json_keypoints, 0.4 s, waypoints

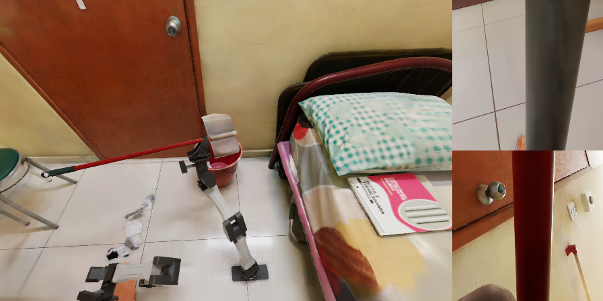R 484 -46 590, 49 11 86, -81 -31 50, 16. L -147 411 148, -95 17 -25, 22 96 -19, 45. Camera -86 -115 1209, 62 -3 -78, -5 -100 0
{"right": {"points": [424.8, -58.4, 486.6, 498.6, -39.8, 581.1, 469.2, -51.2, 599.3]}, "left": {"points": [-32.8, 389.8, 178.1, -139.7, 442.0, 141.9, -154.4, 379.6, 154.0]}}

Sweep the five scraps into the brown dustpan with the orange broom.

{"right": {"points": [411.0, -103.3, 518.3, 485.3, -94.7, 612.7, 470.8, -104.0, 622.9]}, "left": {"points": [-28.1, 379.7, 185.4, -126.2, 443.8, 141.7, -148.7, 378.0, 152.2]}}
